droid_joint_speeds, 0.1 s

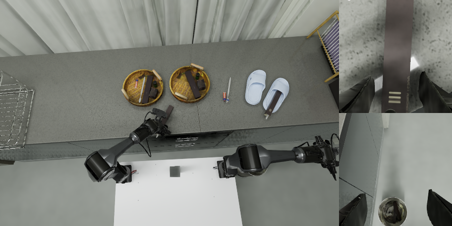R joints -90 82 -73 6 45 -5, 22 -678 173, 7 -67 -74, -99 -10 0, 60. L joints -49 86 -56 8 47 -29, 231 62 27, 29 -16 -95, -48 -88 0, 43. Camera -43 -8 1017, 33 2 -94, -5 -100 -3

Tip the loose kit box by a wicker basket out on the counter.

[0.00, 0.00, 0.00, 0.00, 0.00, 0.00, 0.40, 0.01, 0.06, 0.03, 0.00, -0.09, 0.00, 0.55]
